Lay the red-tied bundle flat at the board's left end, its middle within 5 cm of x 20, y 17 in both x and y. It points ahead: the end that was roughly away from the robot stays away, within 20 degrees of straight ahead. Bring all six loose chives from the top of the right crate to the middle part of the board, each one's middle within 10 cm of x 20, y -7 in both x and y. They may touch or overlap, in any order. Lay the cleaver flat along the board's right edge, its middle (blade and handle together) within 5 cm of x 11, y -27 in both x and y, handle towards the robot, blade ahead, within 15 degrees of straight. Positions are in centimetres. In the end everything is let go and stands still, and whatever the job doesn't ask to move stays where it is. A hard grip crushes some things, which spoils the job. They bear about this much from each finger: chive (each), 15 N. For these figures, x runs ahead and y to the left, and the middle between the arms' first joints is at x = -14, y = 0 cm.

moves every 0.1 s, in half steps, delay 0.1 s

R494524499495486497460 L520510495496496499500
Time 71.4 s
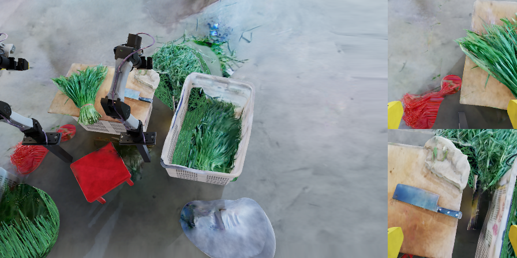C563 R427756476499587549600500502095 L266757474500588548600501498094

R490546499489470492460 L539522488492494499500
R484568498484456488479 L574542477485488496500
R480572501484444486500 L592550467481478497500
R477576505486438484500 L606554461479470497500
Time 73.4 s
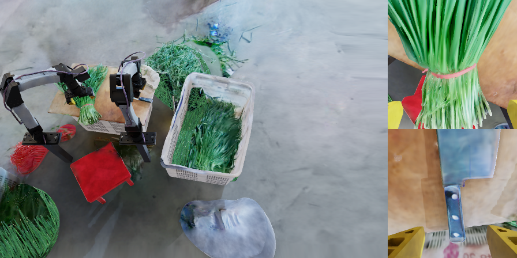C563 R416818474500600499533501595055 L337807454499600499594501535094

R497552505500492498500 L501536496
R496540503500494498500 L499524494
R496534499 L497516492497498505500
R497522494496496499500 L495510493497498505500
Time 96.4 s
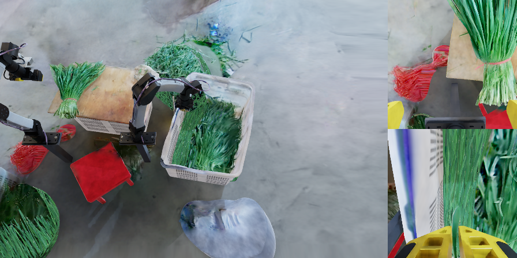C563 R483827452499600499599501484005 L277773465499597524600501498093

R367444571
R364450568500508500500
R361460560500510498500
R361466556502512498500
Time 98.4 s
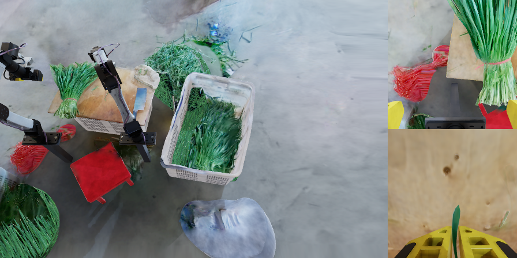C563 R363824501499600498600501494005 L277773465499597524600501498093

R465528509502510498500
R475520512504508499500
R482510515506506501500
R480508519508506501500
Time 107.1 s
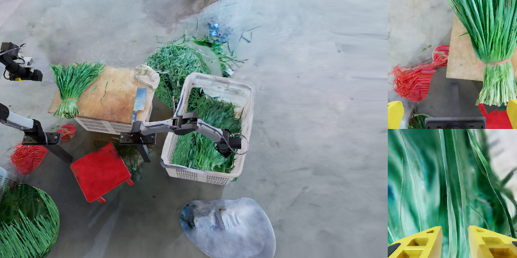C563 R547868394515599504568493427023 L277773465499597524600501498093

R494540513504496501500
R494536513504496501500
R494536513505496503500
R492536513505496503500
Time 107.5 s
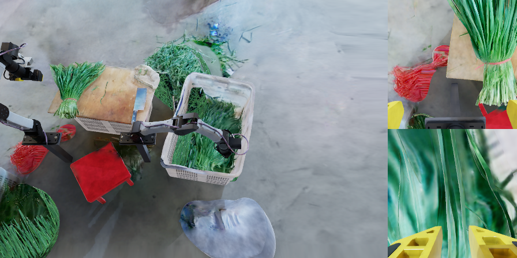C563 R548868394515599504568492427023 L277773465499597524600501498093

R490536514505496503500
R486534512503496506500
R489524510
R493512507
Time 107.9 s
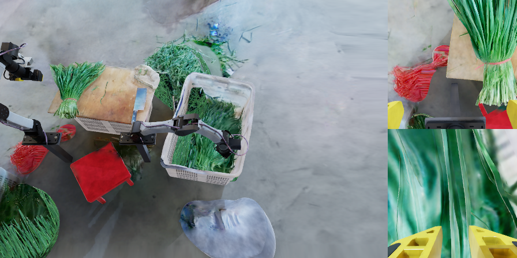C563 R547872395514599505568494427023 L277773465499597524600501498093

R498502502
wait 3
R500506500
R502510498
R502510498500500500482
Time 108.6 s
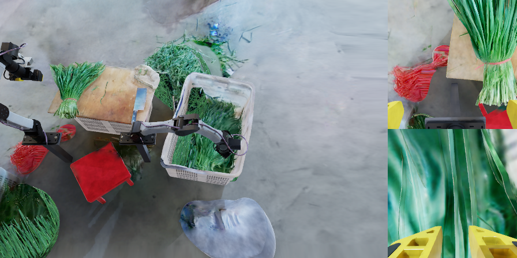C563 R547873396514599506569495428023 L277773465499597524600501498093

R500510498500500500482
R497508496498500500492
R497508492
R499506492
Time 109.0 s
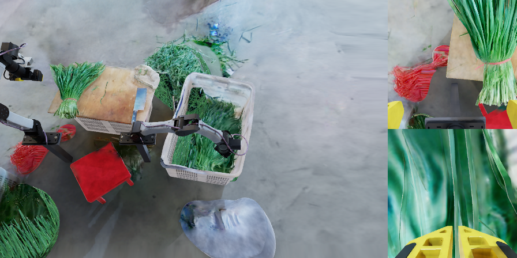C563 R547873397514599507569495428005 L277773465499597524600501498093

R497506492
R499506492
R497506494
R497506494
R499506494
R495486493
R491464491
R487430492
R483396492
R483374492
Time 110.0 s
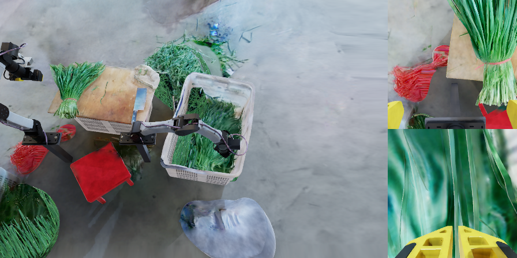C563 R546873396514599506570495429005 L277773465499597524600501498093

R493360493
R507380491501502494500
R505410493
R499440494
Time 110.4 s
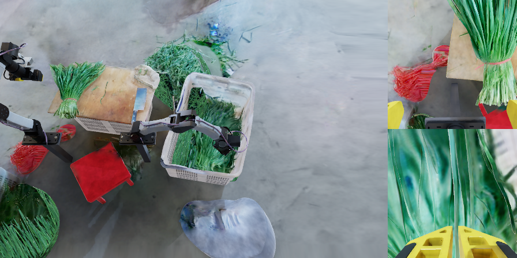C563 R544861396514599505570494429005 L277773465499597524600501498093

R497452496
R500452498
R504452497
R510456499501500494500
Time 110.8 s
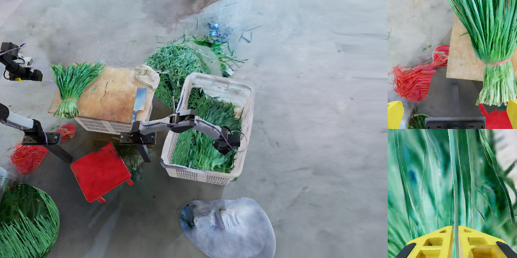C563 R543859395512599506570496428005 L277773465499597524600501498093

R508472501
R502494502
R497510505
R497512505
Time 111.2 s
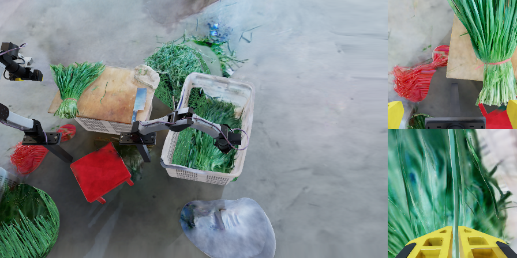C563 R545853395515599505569493428005 L277773465499597524600501498093

R496512503
R496512503
R498512502
R498510500
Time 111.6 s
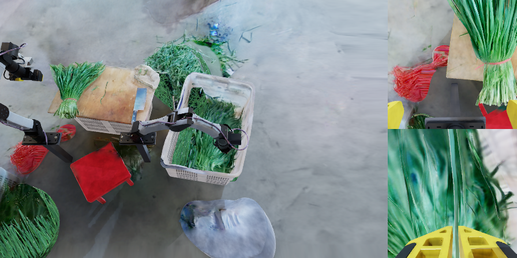C563 R544853395515599506569494428005 L277773465499597524600501498093

R498510500
R498510500
R498510500
R498510500
R498510500
R496510501
R498508500
R498504500
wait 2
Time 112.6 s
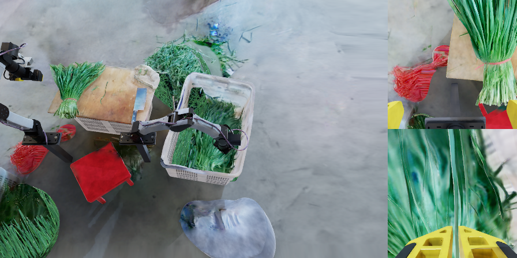C563 R544854395514599506570495428005 L277773465499597524600501498093

hold
R484488514500496500500
R466478531502492500500
R437452555504486497500
R432408578507478489500
R439372600507472479500
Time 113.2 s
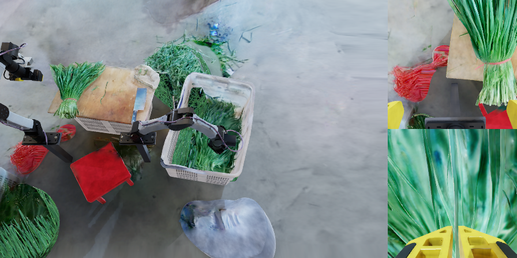C563 R531859399504600508572503430005 L277773465499597524600501498093

R445364609510470474500
R435378608511470476500
R420394604512472482500
R410402604510472486500
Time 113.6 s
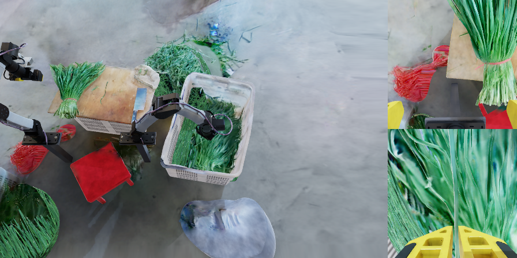C563 R516843415508599513582501442005 L277773465499597524600501498093

R408402604510472488500
R402402605512472488500
R394406604513474492500
R379416598512476496500
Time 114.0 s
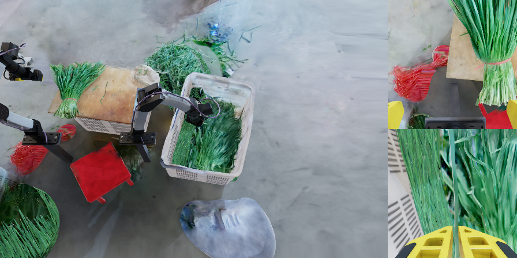C563 R500830431509598519591500458005 L277773465499597524600501498093

R372424593512478498500
R362434584510482499500
R357442577510488499500
R353450571508496499500
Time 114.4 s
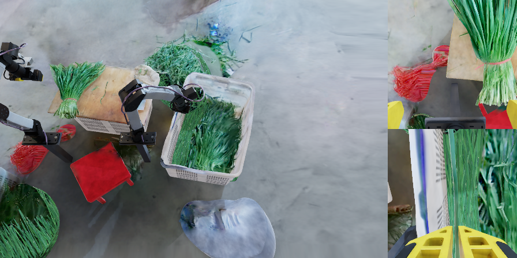C563 R479820447507597524597500475005 L277773465499597524600501498093

R352458565506502501500
R352470555504508499500
R353478545502512500500
R354486539502514498500
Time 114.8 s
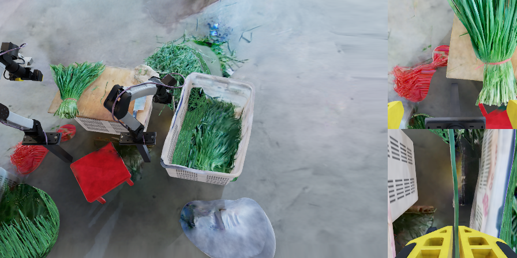C563 R452816459503596527599501485005 L277773465499597524600501498093

R358488538504518497500
R360490538505520495500
R364490541505522495500
R367486547509524495500
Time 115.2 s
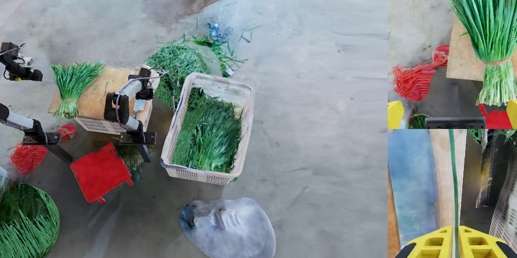C563 R424816465500597525600502492005 L277773465499597524600501498093

R368486555511524494500
R366478569518524495500
R362470580522522497500
R360472582522522499500
